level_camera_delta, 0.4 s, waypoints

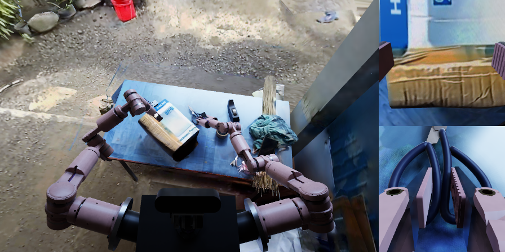R 65 1243 769, -35 71 61, 87 0 49, 17. L -185 1059 679, 19 94 30, 70 8 -71, 80. Camera 1269, 0 87 50, 100 0 0

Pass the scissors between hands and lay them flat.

R500504502500501501513 L500500500500501500501
